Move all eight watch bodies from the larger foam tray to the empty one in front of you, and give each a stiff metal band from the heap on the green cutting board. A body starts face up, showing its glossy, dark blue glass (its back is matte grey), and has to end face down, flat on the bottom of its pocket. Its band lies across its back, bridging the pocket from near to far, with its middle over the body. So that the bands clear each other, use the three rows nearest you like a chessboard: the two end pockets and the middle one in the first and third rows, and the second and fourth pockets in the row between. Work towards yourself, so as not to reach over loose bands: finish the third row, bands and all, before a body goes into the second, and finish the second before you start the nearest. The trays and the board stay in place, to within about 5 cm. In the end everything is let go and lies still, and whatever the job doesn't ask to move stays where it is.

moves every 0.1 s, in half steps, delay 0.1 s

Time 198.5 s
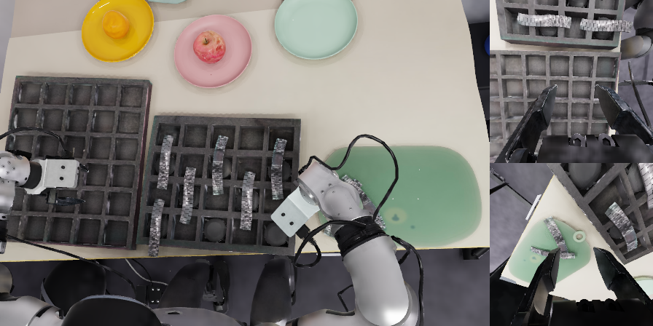C575 R508694281500600499433501574051e525636241 L389688286534594499500499400058e376644241

R552504507500516500500
R555506509500518500500
R546504507500516500500
R536504506498512500500
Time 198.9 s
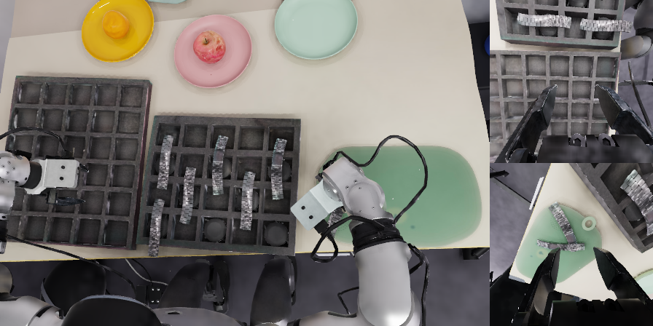C575 R517695282501600500440501580051e525637240 L389688286534594499500499400058e376644241

R524504503498508500500
R516508501498510502500
R512512501498510502500
R510514501498512502500
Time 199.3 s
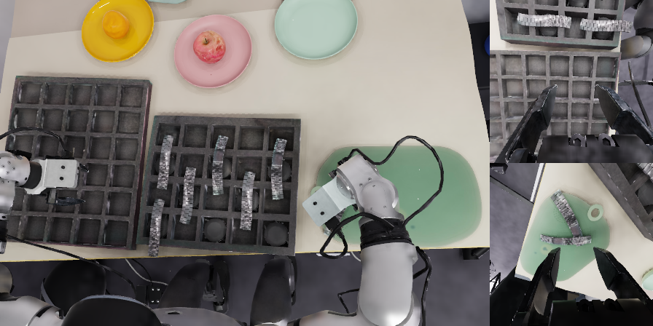C575 R521696283502600499444502583051e526638240 L389688286534594499500499400058e376644241

R508514504500512502500
R508514502500512502500
R508514502500512502500
R504510502498508502500
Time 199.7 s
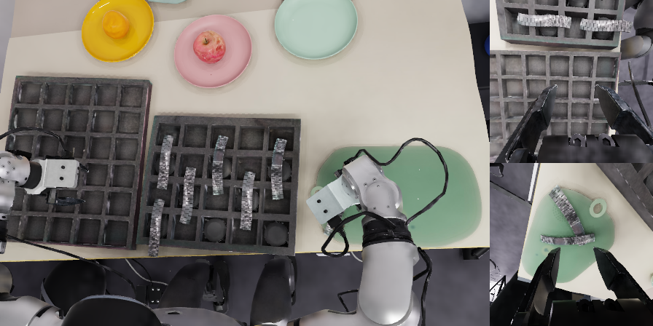C575 R523698283502600499449502586051e526638241 L389688286534594499500499400058e376644241

R500506502
R498504500
R498504498
R498504498
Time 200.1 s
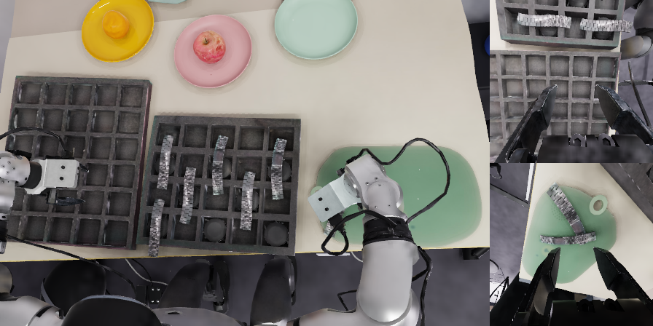C575 R523698284502600499451502587051e525639241 L389688286534594499500499400058e376644241

R498504498
hold
hold
hold
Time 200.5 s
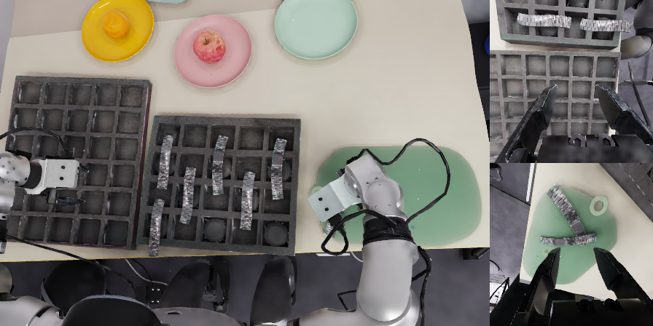C575 R523699283501600499451502587051e525639241 L389688286534594499500499400058e376644241

hold
R502502500500484502485
R504506498500468502485
R508508498502454502491
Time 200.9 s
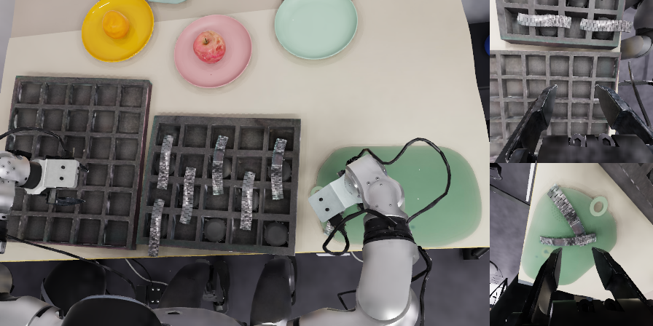C575 R523699283499600499445501584038e525639242 L389688286534594499500499400058e376644241

R508508498502450502500
R508506498502450502500
R508506500502452502500
R510506497502452502500
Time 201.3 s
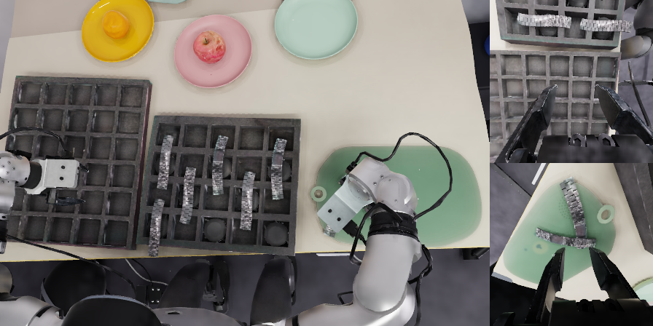C575 R524701283498600500424499565036e524641244 L389688286534594499500499400058e376644241

R512508497502452502500
R514506495502452502500
R514508493502452500500
R516506493502452500500
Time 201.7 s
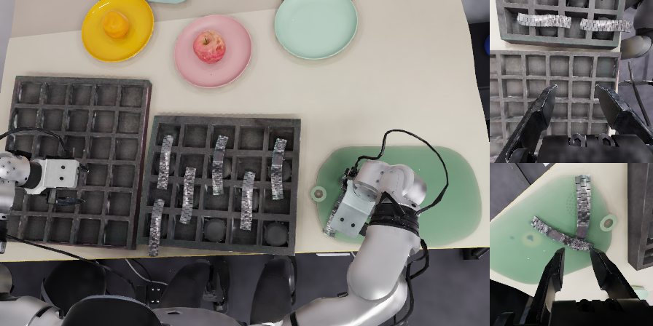C575 R525703283494600501409494540036e523643247 L389688286534594499500499400058e376644241

R516508493502452498500
R518506493502452498500
R518508493502452498500
R518508495502452496500
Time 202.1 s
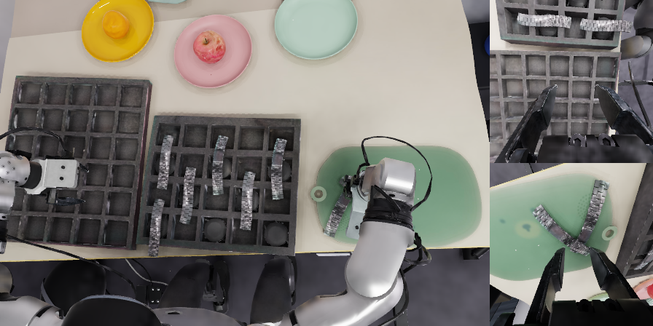C575 R526704283491600501401491513036e522643248 L389688286534594499500499400058e376644241

R518508497504452496500
R518506497506452496500
R518506497506450498500
R514506497506450498500
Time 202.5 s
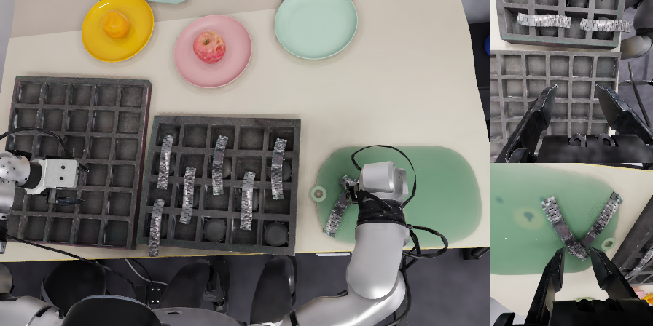C575 R527706282489599501402489485036e523643247 L389688286534594499500499400058e376644241

R514506497506450498500
R512504499506450498500
R510504499506450498500e498482496
R510514497504456498500
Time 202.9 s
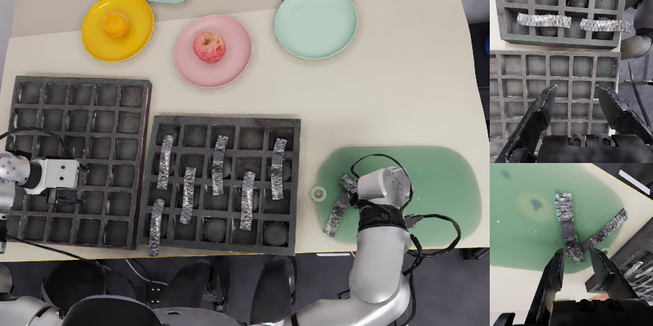C575 R528706283488599502410490457036e524642246 L389688286534594499500499400058e376644241

R511526489502462498500
R510532491502476496500
R508532496500488496500
R504526498
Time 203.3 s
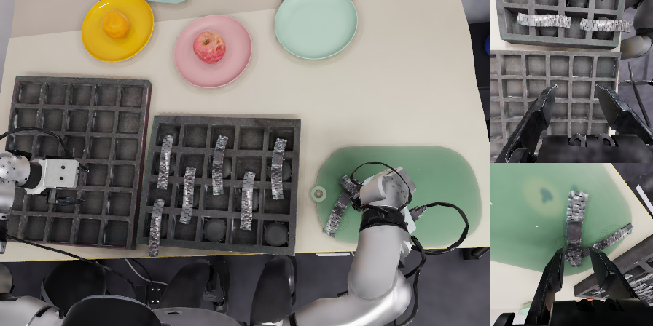C575 R528711282488599501418491443036e523641246 L389688286534594499500499400058e376644241

R506518500
R508508500e493492510
R508504500e491490511
R508504496500500498473
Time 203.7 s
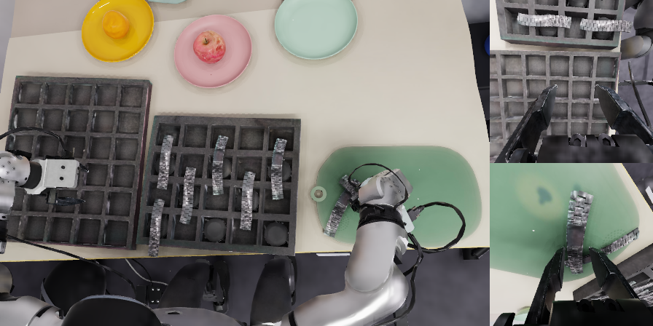C575 R528713283487599502419491442036e522642247 L389688286534594499500499400058e376644241

R512504493500502498473
R508502494498500498484
R508502494498500498484
R508502494498500498484
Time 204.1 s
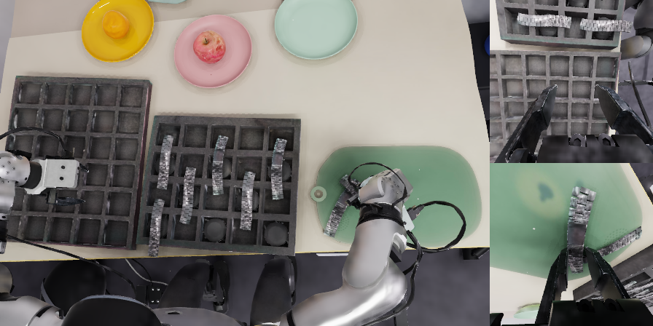C575 R528713283487599502419491442025e522641248 L389688286534594499500499400058e376644241

R506480496
R506458496
R472438494498514496490
R439434487496528492490
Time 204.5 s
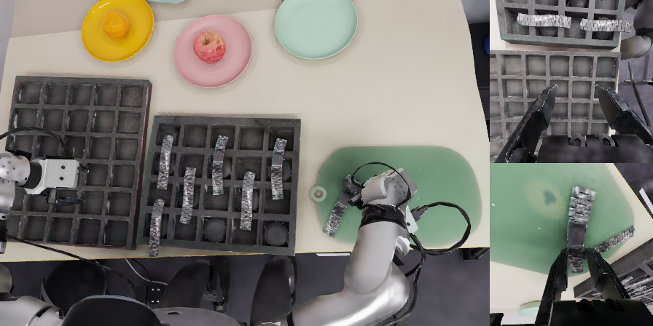C575 R529707283489599503417493444025e522638246 L389688286534594499500499400058e376644241

R417452477492530494490
R410470473492524496490
R411478477494518498490
R431482488498510502490
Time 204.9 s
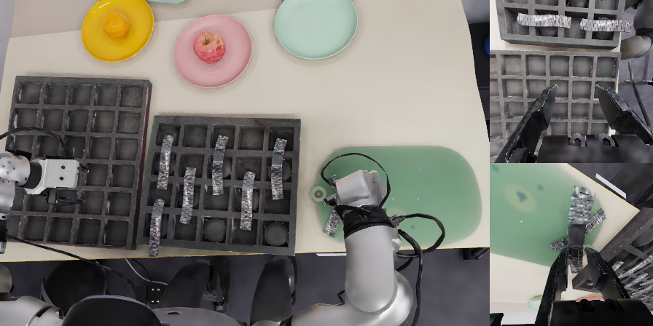C575 R516701279495600501408496460025e521632244 L389688286534594499500499400058e376644241

R429484490498508502490
R421484493502508500490
R403480488500512502490
R425484490500508504490
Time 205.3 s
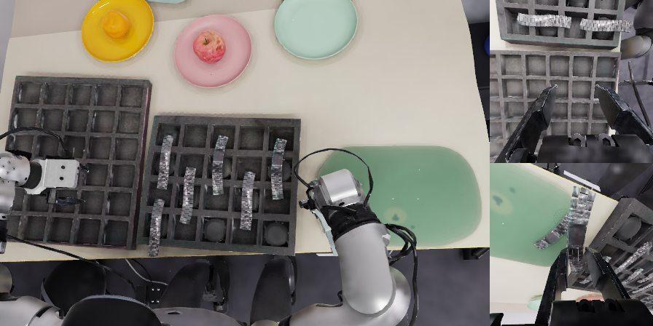C575 R506699276497600500406498467025e520631245 L389688286534594499500499400058e376644241

R427490490500510504490
R423490490502510502490
R407490485500512502490
R429492488500510502490
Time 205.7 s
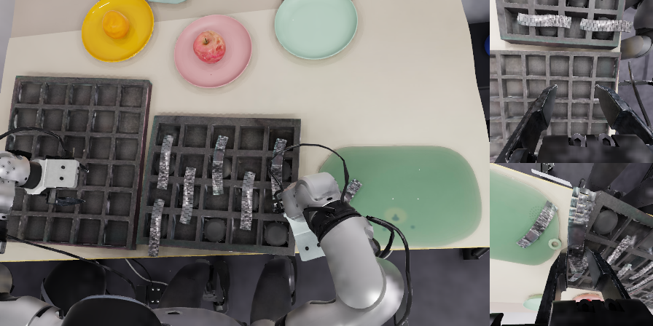C575 R494697274498600500404498472025e517628247 L389688286534594499500499400058e376644241

R431494486498512502490
R425492486500512500490
R409492483500514500490
R435492490500512502490
